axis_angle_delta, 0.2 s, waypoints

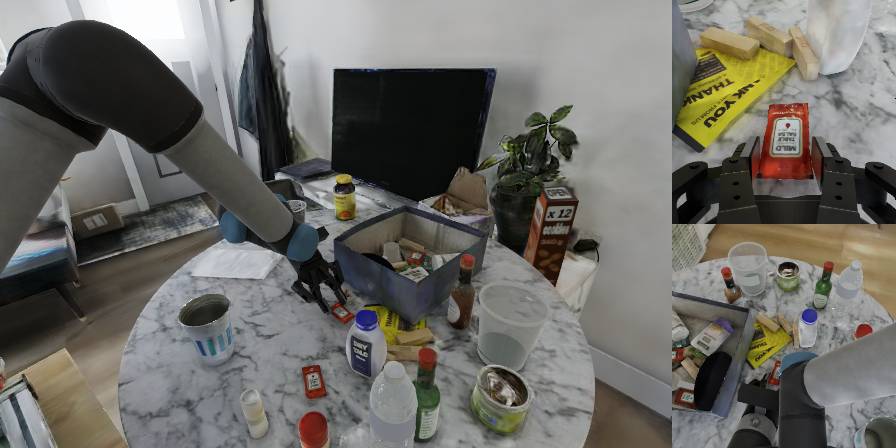R 584 -17 41, -12 -78 -61, -99 15 0, 37. Camera 150 -422 551, 67 59 -46, 64 -77 -5

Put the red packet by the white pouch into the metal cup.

position: 0.3 0.6 1.0; rotation: 0.18 -0.93 0.33 0.6; gripper: 3.7
